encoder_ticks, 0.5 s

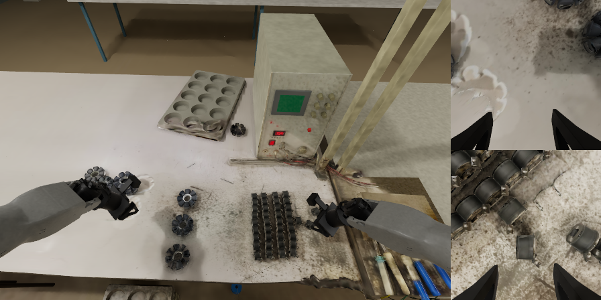R joints -36 -60 77 92 -50 -37 9, 492 -288 45, 24 25 -94, 72 -69 -1, 51. L joints 47 70 -84 -89 52 31 18, 522 405 104, 27 -24 -93, -68 -73 -1, 54. Torso joints -44. Base. Camera 155 59 861, 65 0 -76, 1 -100 0
1636,1364,2924,3093,1480,1628,2153,51,2584,2843,1089,1030,2644,2403,2255,54,-44,0,0,2048

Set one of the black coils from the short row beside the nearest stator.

1632,1363,2929,3093,1480,1628,2151,52,2581,2853,1092,1029,2654,2399,2253,55,-44,0,0,2048
